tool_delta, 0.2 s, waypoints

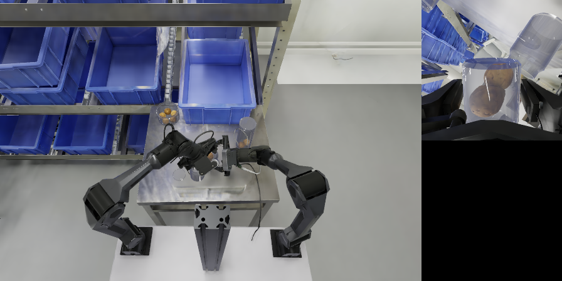R 0 868 491, -92 35 18, 5 56 -83, 64. L -21 810 452, 34 90 29, 81 -43 40, 72. Camera 1004, 0 84 55, 100 0 0

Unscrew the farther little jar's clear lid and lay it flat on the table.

R504501499501501504485 L490508497498497505499
